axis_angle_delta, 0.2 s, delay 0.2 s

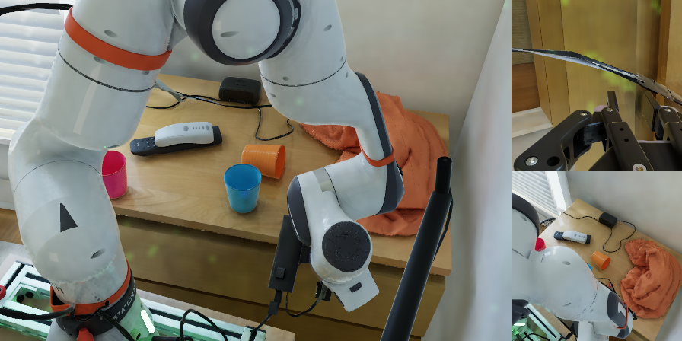R 279 -321 -42, 48 11 -87, 87 2 48, 30. Camera -369 -380 876, 67 22 -71, 30 -95 0

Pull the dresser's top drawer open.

position: -5.3 0.5 -1.9; rotation: -0.10 0.98 0.18 2.7; gripper: 3.0
